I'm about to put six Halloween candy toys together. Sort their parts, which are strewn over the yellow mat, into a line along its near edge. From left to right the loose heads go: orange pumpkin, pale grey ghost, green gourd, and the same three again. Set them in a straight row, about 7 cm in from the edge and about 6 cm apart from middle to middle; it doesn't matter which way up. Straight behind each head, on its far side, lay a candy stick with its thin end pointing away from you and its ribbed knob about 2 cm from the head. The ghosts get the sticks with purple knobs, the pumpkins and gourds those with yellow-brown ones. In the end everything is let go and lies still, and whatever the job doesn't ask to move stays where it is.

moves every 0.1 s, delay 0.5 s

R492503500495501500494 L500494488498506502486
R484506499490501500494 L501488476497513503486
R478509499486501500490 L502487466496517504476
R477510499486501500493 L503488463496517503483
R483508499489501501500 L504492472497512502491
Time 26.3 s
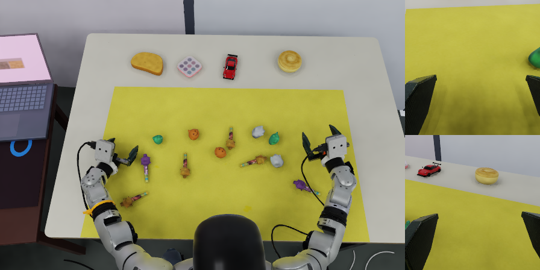C565 R585721359477514596597490524080e574713272 L440738354536534587593490465080e446709277

R483509498489501501492 L503492472498512502494
R481510498487501501492 L501493467498513503495
R483506499490501501500 L498494470498510503500
R481506499489501501493 L500492470499511504500
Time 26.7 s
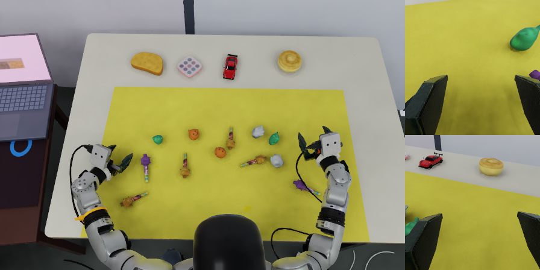C565 R580723358479527594597491524069e574713271 L439735343548541578586492450052e442710271

R478509498486501501493 L500492466499512504500
R480508498488501501500 L499494471499510504500
R481509498487501500500 L499493472500510504500
R481509498487501500500 L498493472500510504500
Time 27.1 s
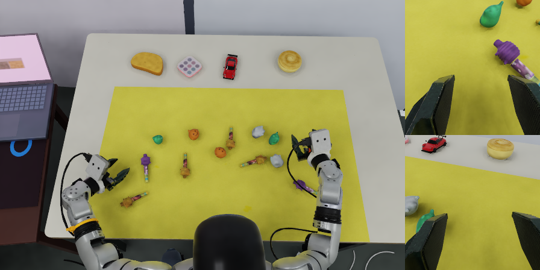C565 R574726357481539590597494523061e574713273 L440735332557547567578493438047e438709263

R481508498488501500500 L497493471500509504500
R487507497491501500500 L498493482501506502500e492487486
R489506498492501500500 L497494485501505502500e492486488
R489504499493500501500 L498495486500504502500
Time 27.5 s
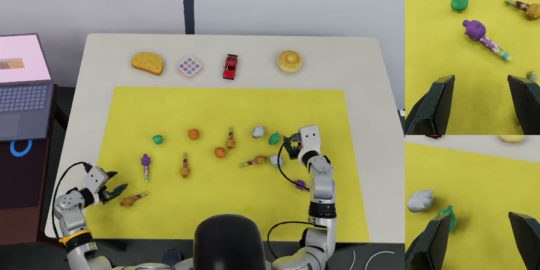C565 R568729357482551584597497522055e572712276 L441734321564552557569495428047e436707256

R488504499494500501500 L498497486500503501500
R490505498494500501500 L498496489501503501500
R491504499495500500500 L496495491501502501500
R492503500495500500500 L496495492501502501500e495488494
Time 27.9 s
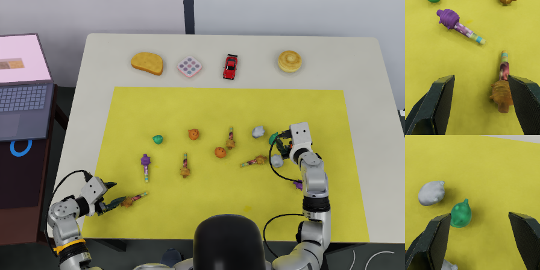C565 R563731356484561577598498521055e570711280 L441732313567556549560498420047e434705251

R492503499495500501500 L496496492500502501500e495486494
R493503499496500501500 L496497492
R493503499497500501500 L496498493500500500500
R495502500 L495497496
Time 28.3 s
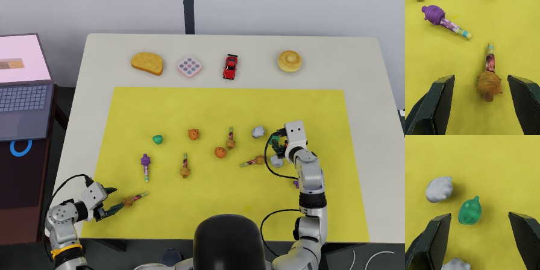C565 R560731355484566574598500521055e568710283 L441733308568558545556498417047e433702248

R496500501 L496495500
R497500501 L495496501
R497499501 L495497500
R497499501 L495497500
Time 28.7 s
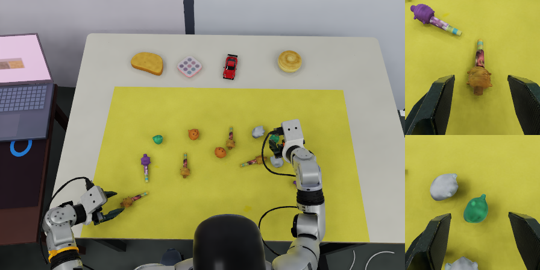C565 R559733355484569571598501521055e567710284 L441733305569559541553498415047e432699247

R497500501 L495497500
L496497501
L497498501
hold
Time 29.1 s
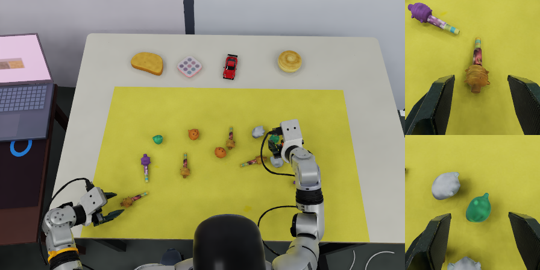C565 R558733355484569570598501521055e567710284 L442732305569559541552499414047e432699246

hold
hold
hold
L505510502
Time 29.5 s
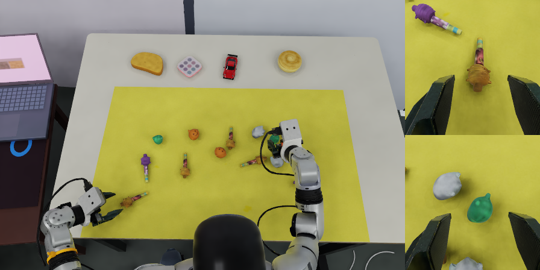C565 R558733355484570570598502521055e567710285 L440731305569559543553499415047e431698246

L509518504
L510523505499501500500
L508522504
L506517502
L505515501e500500504
L505512501e500499504
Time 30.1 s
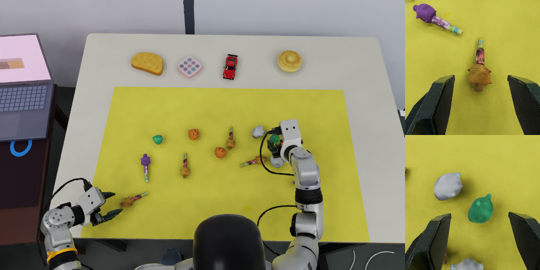C565 R558733355484570570598502521055e566710285 L442734306569558543553499415047e432700247

L506510502
L506508503
L506508502
L505509501
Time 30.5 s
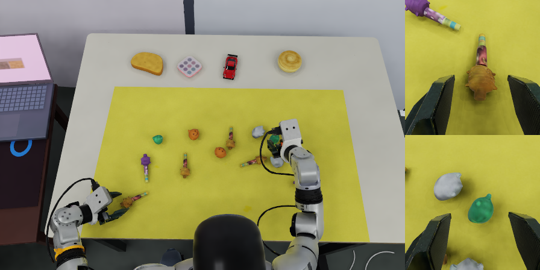C565 R558733355484570570598502521055e566710285 L444739307569559542553498415047e433702249

L504508501
L503506501
L502505500
L502504500
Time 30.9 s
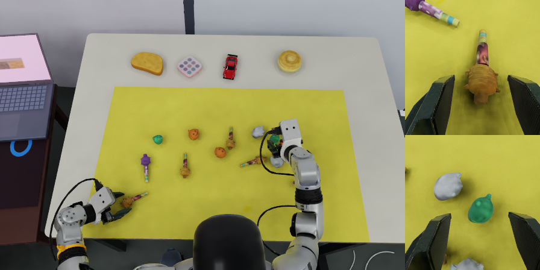C565 R558733355484570570598502521055e566710285 L445741308569559542553498415047e433702249

L503504500
L503503500499501500460
L503502500499501500460e499497502
L502502500499501500467
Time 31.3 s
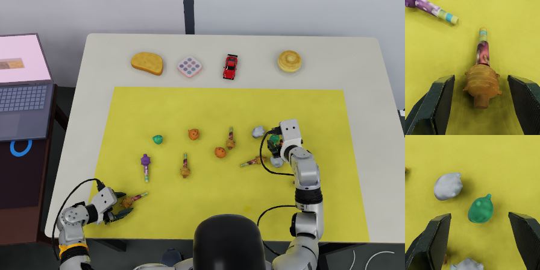C565 R557733355484570570598502521055e566710285 L446743308569559542553498415047e433703250

L502503499500501500475
L501502499500501500476
L501502499499500500476
L501502499
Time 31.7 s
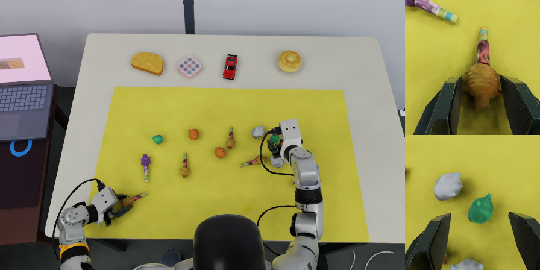C565 R557733355484570570598502521055e566710285 L446743308569559541553498415025e433703250

L500502499
L500502499
L500502499
L500502499
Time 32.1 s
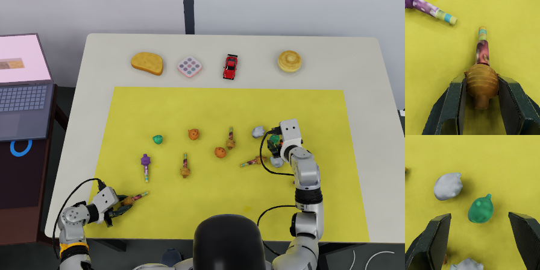C565 R557733355484570570598502521055e566710285 L446743308570559541552498415025e433703250

L499502499
L499502498
L499502498
L500492499499495500490
L500483499499491500490
L507477502500486499490
L514472510504483498490
L521474514505481499490
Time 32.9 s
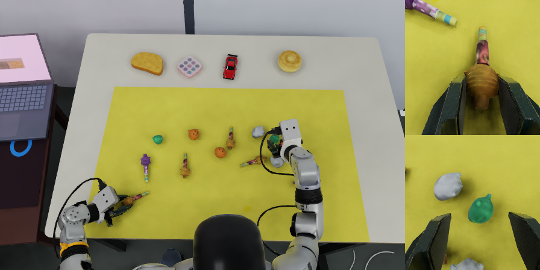C565 R557733355484570570598502521055e566710285 L446743309570559541552498415025e433702249

L525478514505480499490
L527483513504480500490
L527486512504479500490
L527491510503479499490
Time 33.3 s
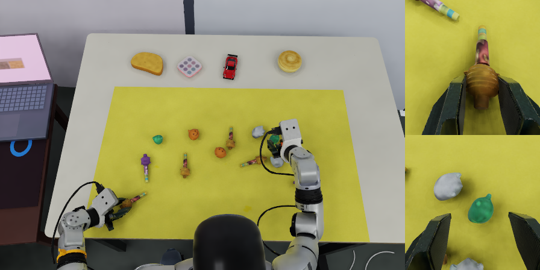C565 R557733355484570570598502521055e566710285 L447740307562561549565495425025e432698244

L527494508502480499490
L525496506501482498490
L525499504501484498490
L523501503500485497490
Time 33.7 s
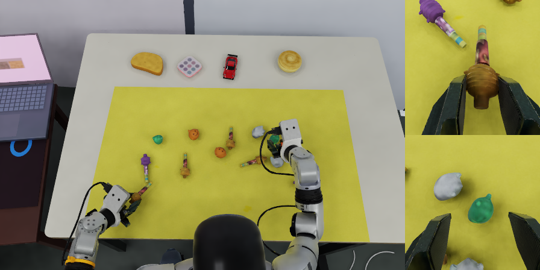C565 R557733355484570570598502521055e566710285 L455735311546560565583498444025e432696239

L523502503500486497490
L522505502500485498490
L521506502500484500490
L515504500500490500490
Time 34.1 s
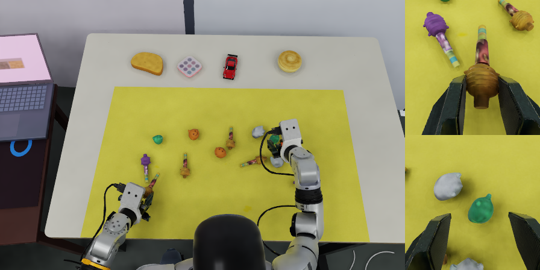C565 R557733355484570570598502521055e566710285 L463734315529558576594497466025e435702239

L512506499499491501490
L509507499500490502490
L510505501500491501490
L505505500500494502490
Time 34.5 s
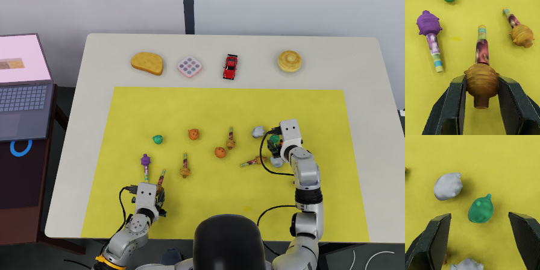C565 R557733355484570570598502521055e566710285 L469736317514557581599496486025e439711243

L503505501500496502490
L502506501501496501490
L503504502501497500490
L503501502e500500502
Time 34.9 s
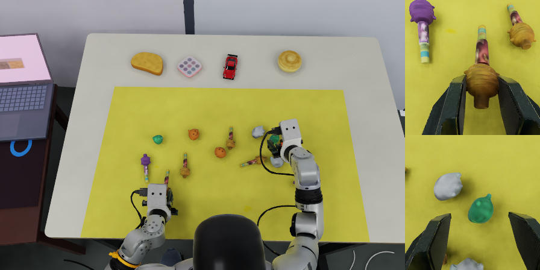C565 R557733355484570570598502521055e566710285 L473739317504560580600496498025e445718246

L503500501e498499503
L504498502
L504498502
L503498502
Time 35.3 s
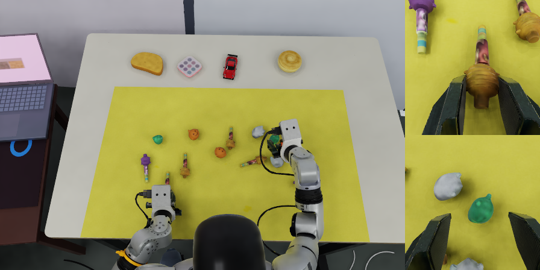C565 R557733355484570570598502521055e566710285 L473742316498561579600499504025e447720247

L503498501
L503497501501500500518
L503497501501501500518
L504497500501501499514
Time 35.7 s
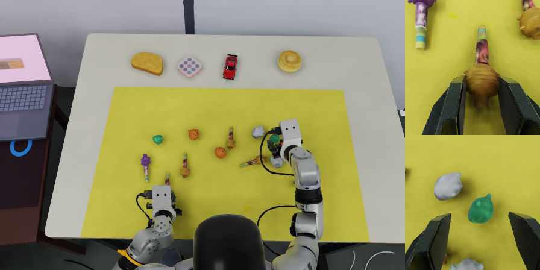C565 R557733355484570570598502521055e566710285 L473743316497561579600499504025e447720247

L504497501
L504497501
L503498501
L502498501
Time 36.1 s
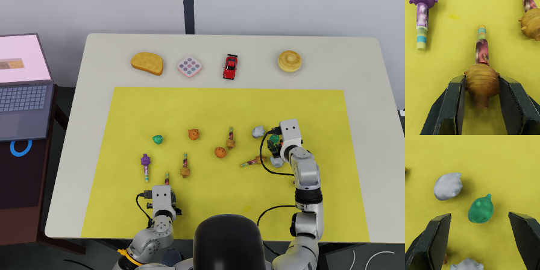C565 R557733355484570570598502521055e566710285 L472743317496561579600500505040e447720247

L501498500
hold
hold
hold
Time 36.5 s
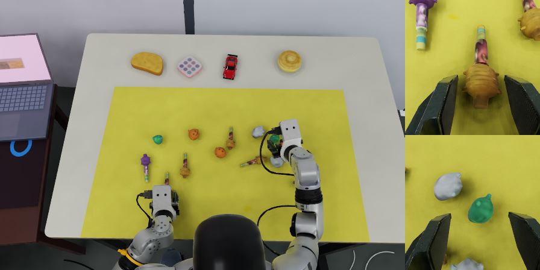C565 R557733355484570570598502521055e566710285 L473743317497561579600499504041e447720247

hold
R500512507498501499500 L500493496499502500500
R500525515497502499500 L500484492499504500500
R501523513498502499500 L501487493499504500500
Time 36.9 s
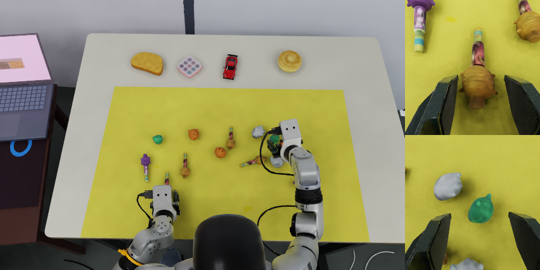C565 R557733355484570570598502521055e566709285 L474742317498560580600498504041e447720247

R503520509 L502485493497507500500
R501517508500501498500 L503482493494510500500
R501514507 L512479503495514500500
R501509505 L519483512497516500500
R501504502 L514492511498511500500
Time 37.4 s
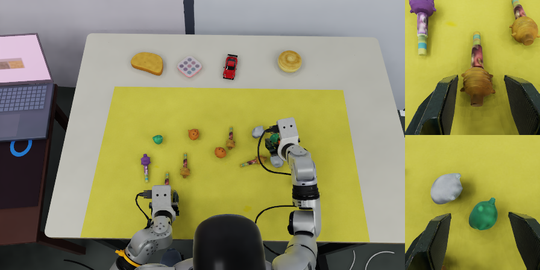C565 R557739359485571568598502519055e564709286 L474738315501560580600498500041e444718249

R500502501 L510502510497508502500
L510504513497507502500
L509503516498507502500
L507504512498506502500
